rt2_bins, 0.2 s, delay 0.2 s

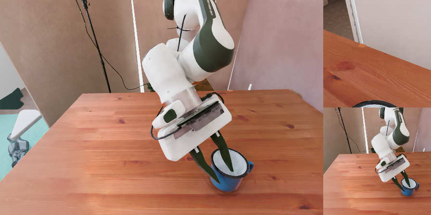R 799 -35 75, 54 45 -72, 54 -83 -12, 44. Camera 1008 -178 413, -83 0 -55, 3 100 -4

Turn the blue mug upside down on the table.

0 117 118 143 128 127 128 115
